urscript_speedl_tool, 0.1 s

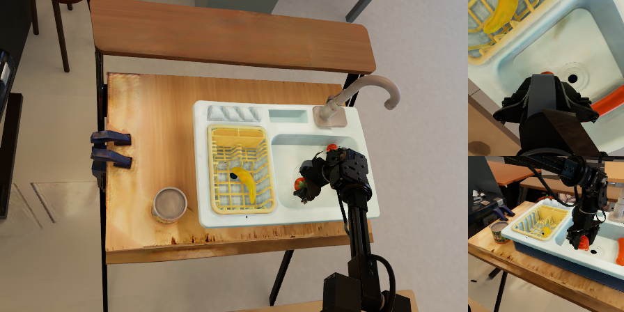R 358 692 211, -3 100 -2, 52 3 85, 34. Camera 738, 26 90 34, 96 -28 0

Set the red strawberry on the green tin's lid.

speedl(in_tool([-0.026, 0.003, -0.103, 0.11, -0.11, 0.05]), a=5)
rq_move(255)
